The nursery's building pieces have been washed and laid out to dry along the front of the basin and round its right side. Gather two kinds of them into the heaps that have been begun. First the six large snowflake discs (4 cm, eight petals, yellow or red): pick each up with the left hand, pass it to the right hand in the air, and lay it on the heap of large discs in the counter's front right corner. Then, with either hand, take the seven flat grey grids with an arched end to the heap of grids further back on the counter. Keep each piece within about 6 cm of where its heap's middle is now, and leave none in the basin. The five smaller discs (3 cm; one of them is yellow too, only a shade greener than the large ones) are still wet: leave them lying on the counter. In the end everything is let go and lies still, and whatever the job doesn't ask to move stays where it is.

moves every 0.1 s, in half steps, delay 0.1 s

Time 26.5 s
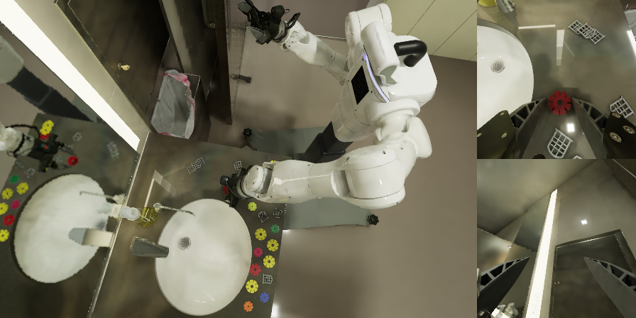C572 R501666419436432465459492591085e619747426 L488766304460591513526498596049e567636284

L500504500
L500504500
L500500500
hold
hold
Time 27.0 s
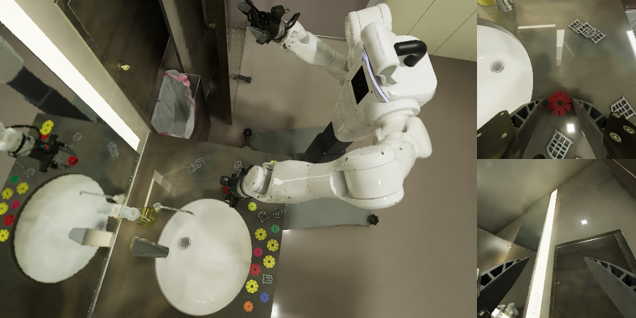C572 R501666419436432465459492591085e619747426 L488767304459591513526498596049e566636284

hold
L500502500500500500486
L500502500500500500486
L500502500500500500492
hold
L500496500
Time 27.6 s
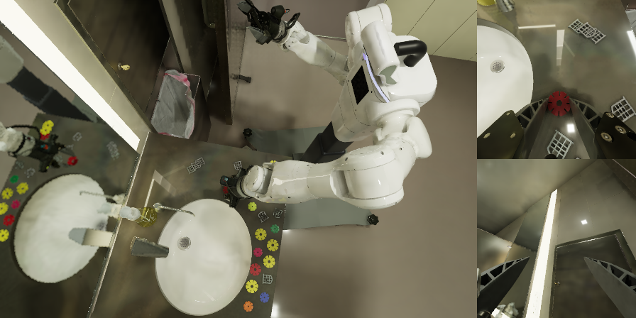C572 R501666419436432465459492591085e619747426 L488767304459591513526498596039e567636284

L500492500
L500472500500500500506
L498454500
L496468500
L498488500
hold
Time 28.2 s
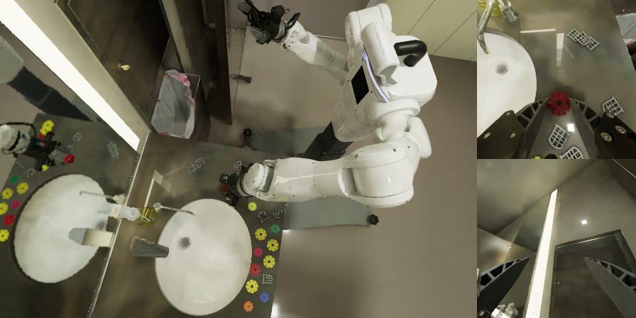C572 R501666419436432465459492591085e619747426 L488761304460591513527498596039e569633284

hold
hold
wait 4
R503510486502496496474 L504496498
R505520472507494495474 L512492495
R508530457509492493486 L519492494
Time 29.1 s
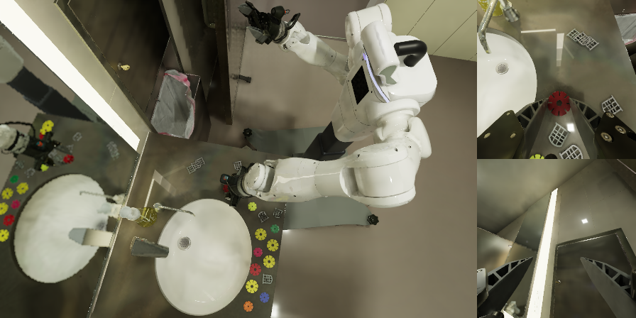C572 R502668416435434463457491590061e621747426 L489760304459591513526498597039e571632284

R509536449507490493500 L521492492
R511540445507490493500 L523490492
R511542445507490493500 L525486490
R513542443509490493500 L527484490
R513540443509492493500 L529484491
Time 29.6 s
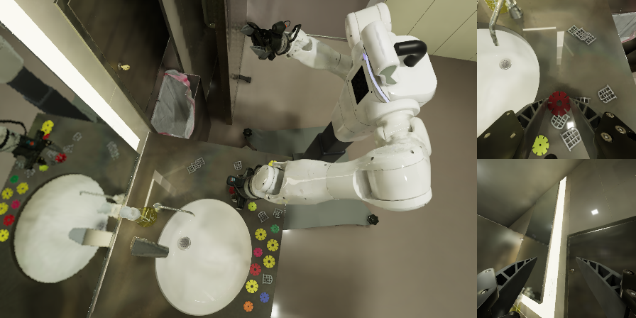C572 R504677404434441454450488586060e626745426 L495757302460591513526498597039e576629282

R511540445507490491500 L529484491
R511540443507490491500 L527482490
R511540443509490491500 L527482490
R513538443509490493500 L527482490
R513540443509488493500 L529482491
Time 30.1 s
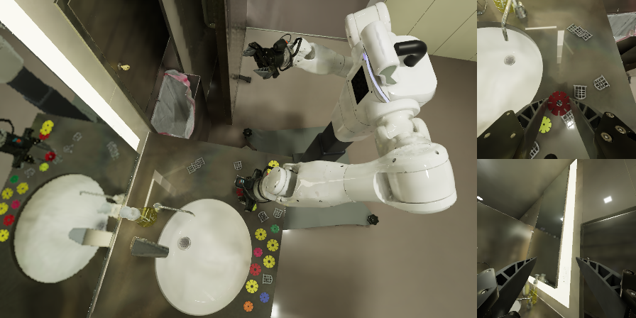C572 R507689388434451443442486580060e632743425 L503752299459591513526498597039e585625281

R513540441509488491500 L527480490
R511544443509490489500 L527482490
R511542443509490491500 L527482490
R511540443509488491500 L529484489
R511540443509488491500 L529484489
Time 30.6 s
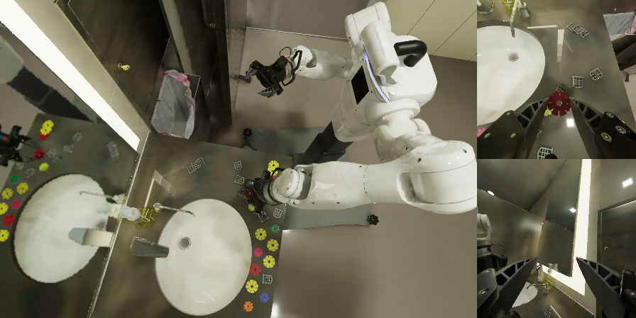C572 R509698375436460434434485573060e634742426 L509748296459591513526498596039e593622280

R511542441509490491500 L529486491
R511542441509490491500 L527488490
R511542443507488489500 L525492490
R511540443509488489500 L523494490
R511540441509488491500 L521496492
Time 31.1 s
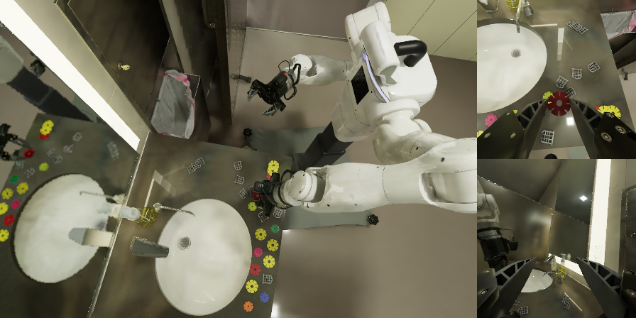C572 R512709360440471425426486565060e633742426 L516745294459590513526498596039e601619280

R511538443509490491500 L519498494
R509540443509490491500 L510500497
R511536441509488491500
R509538441509488491500
R509536441509490491500
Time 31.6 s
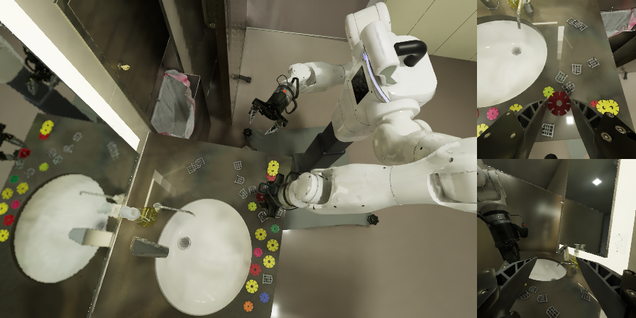C572 R515719344447483417418487556060e629744425 L519745293460591513526498597039e604619281

R509538441509490491500
R509534441509490491500
R509534441509490491500
R510532439507490493500
R508534438507490493500
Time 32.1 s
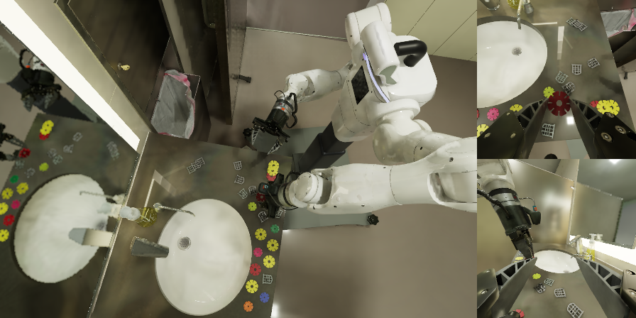C572 R518729328453494412412490547060e624746423 L519745293459591513526498596039e604619281

R508534438509490491500
R506532438509490491500
R506530436507490493500
R504530436507490493500
R504530436509490491500
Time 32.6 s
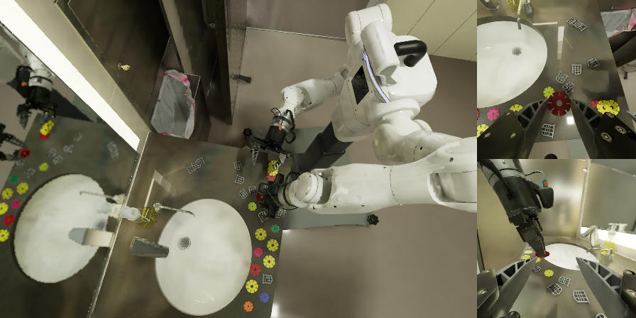C572 R520738312461504408408494538060e616748418 L519745293459591513526498596039e604619281

R502526436509490491500
R502522438507490493500
R502514460504494496500
R499512466504496496500
R498508480e480502496 Le500500500
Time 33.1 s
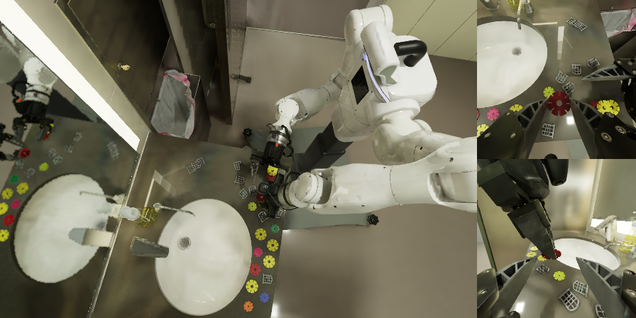C572 R520742301468511406405497532060e609749412 L519745293459591513526498596039e604619281

R498506478502496498500
R498512476
R499510472502496496500
R499504484
R499500494e490500505 Le500500500
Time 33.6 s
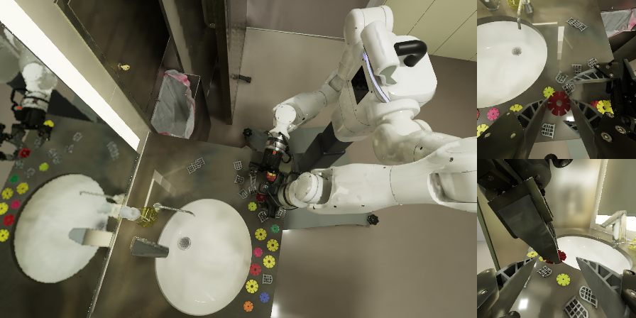C572 R519744295470514406405498530060e604749410 L519745293459591513526498596039e604619281

R501502490502498498500
R499506488
R497504486502498498500
R497504486
R497502488502498498500
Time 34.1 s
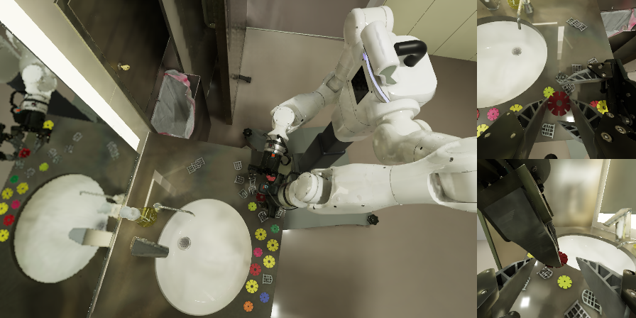C572 R518745292472516405404499528060e601749409 L519745293459591513526498596039e604619281

R499504488502496498500
R499502488
R501502492502498498472
R500500496500500500472
R500498498500500500485
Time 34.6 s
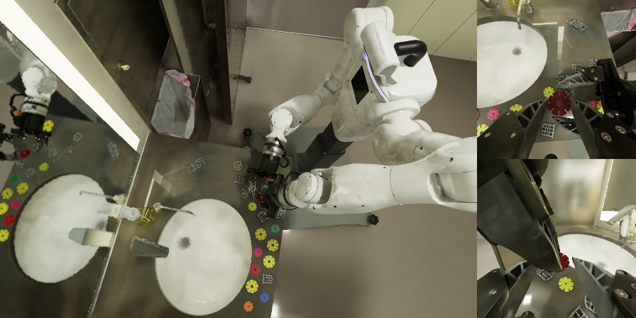C572 R518746290474517405404500526037e599749407 L518745293459590513526498596039e604619281

R498498500500500500495
R498498500500500500495
R498498500500500500495
R498498500500500500505
L502500500500500500514
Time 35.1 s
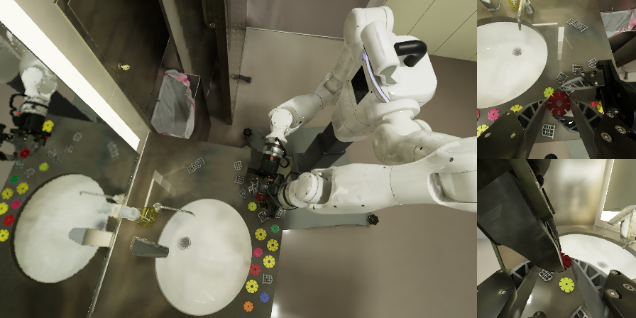C572 R518746290474517405404500526037e599749407 L518745293459590513526498596039e604619281

L502500500500500500512
L500496500500500500507
L498488500
R505502510506498499500 L496482500
R508502521510496499500 L496482500
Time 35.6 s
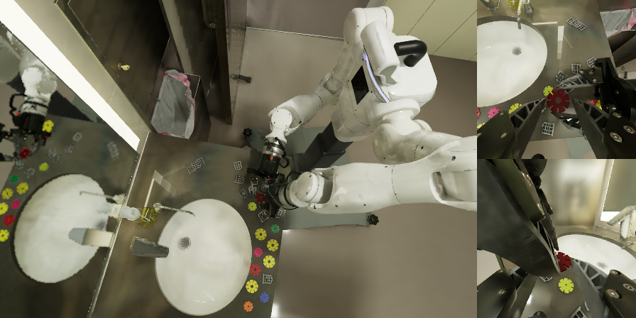C572 R518745290474518405404500526037e598749408 L519744293460591513526498596050e604618281

R511502535512494499500 L495490486
R514506543514494499500 L494496473
R515508552516494499500 L496506459
R521510554516494497500 L496512451
R521516556516494499500 L497520445
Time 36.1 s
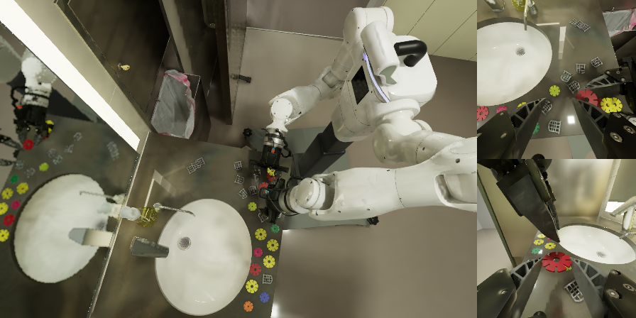C572 R522747300479531407402500521037e596749415 L519743287460591513527498596050e605619280

R523520554514494499500 L495524441
R523528554516494497500 L497528442
R525532552516494497500 L497528442
R522534548516494497500 L497532444
R522538544516494497500 L497534444
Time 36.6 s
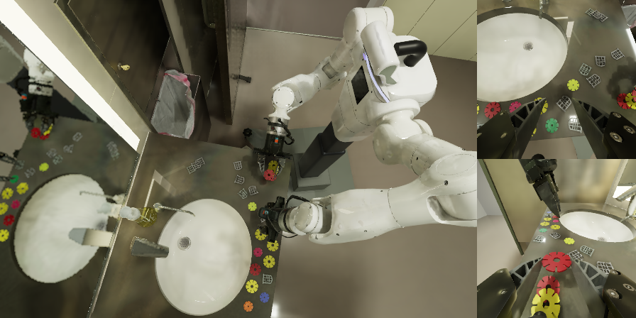C572 R528755315486545412401499516037e595749427 L519751272460591513527498596050e602625273

R517538534514494497500 L497540449502500500500
R514538523514494497500 L496544453
R509534513514494497500 L497550466
R505526507512494497500 L498548480
R504516504508496499500 L499536490
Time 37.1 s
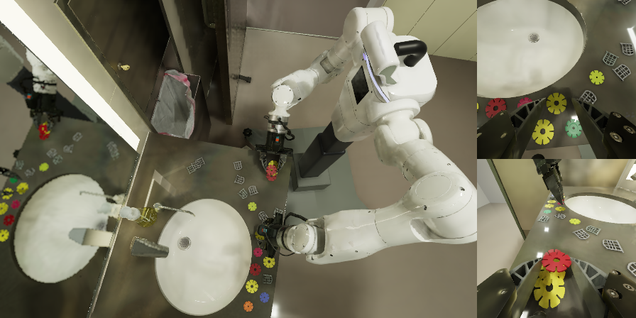C572 R531763320491555417401500511037e592748433 L519763263460591514527497596050e597632267

R504510504504498500515 L497514494
R504506502502498500515 L496502498
R504504500502498498512 L494498499
R504502500e505502490 L496500500
R504490502500500500505e505502490
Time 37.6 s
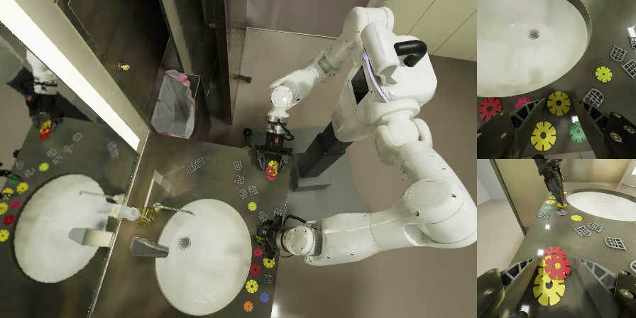C572 R531764321492557418400500510053e590747433 L519764262460591514527497596050e596634266

R504478502
R502478504
R499482506
R501486506
R502486504
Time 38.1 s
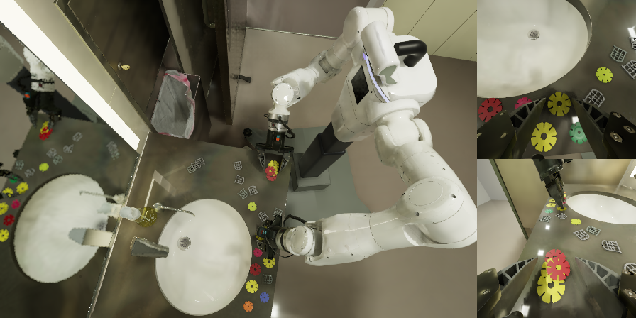C572 R531760321491557418401500510057e590747432 L518764262460590514527497596050e596634266

R502488504e501502488
R501488506e503504486
R502488504
R502492502
R500496500
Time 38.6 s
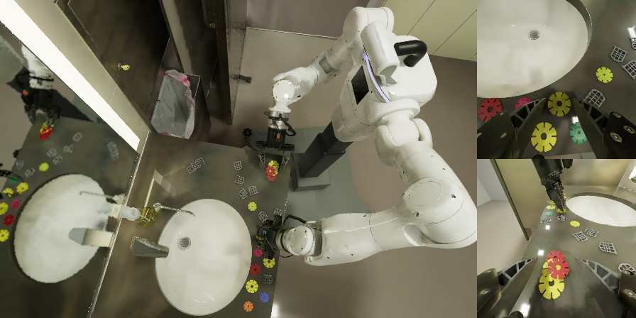C572 R531757323492557418401500510057e591748431 L518765262460590514527498596050e596634265

hold
hold
hold
hold
hold
hold
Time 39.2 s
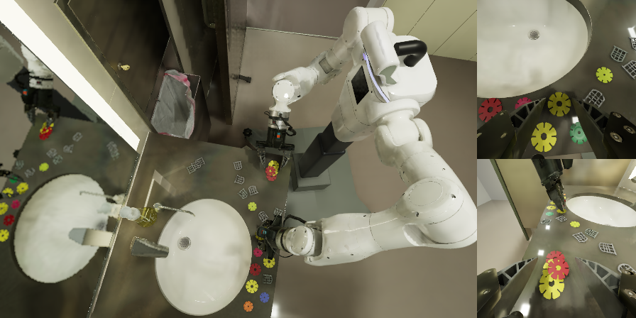C572 R531757323492557418400500510057e590748431 L518764262460590514527498596050e596634265

L502504498
L504510498498500500500
L504510498
L504508502
L502504502
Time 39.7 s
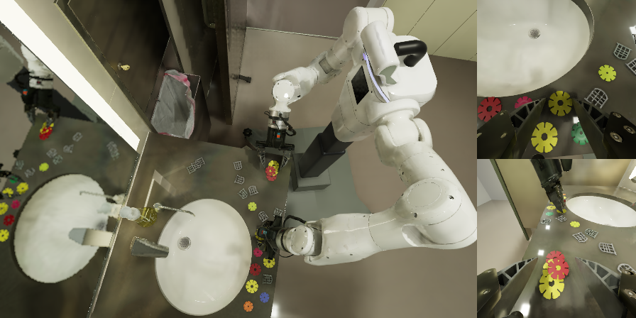C572 R531757323492557418400500510057e590748431 L519766261460591513527498596050e596635265

L502504502
L502504500
L502504502
L500504502
L500504502
